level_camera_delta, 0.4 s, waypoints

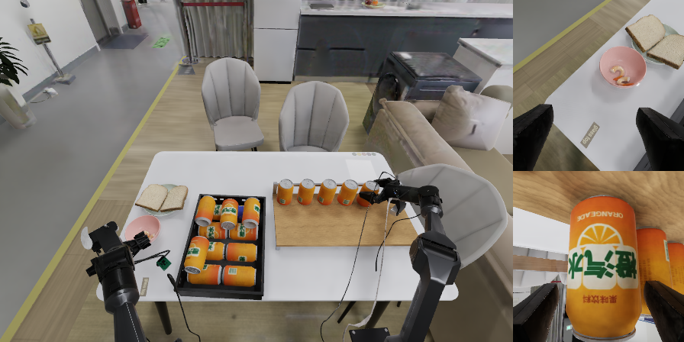R 477 759 652, -52 56 65, -77 1 -63, 82. L -385 666 328, -43 75 51, 77 1 64, 83. Camera 895, 1 71 70, 100 -1 0

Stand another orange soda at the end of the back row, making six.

R502447486508502490501 L500500500500500500500
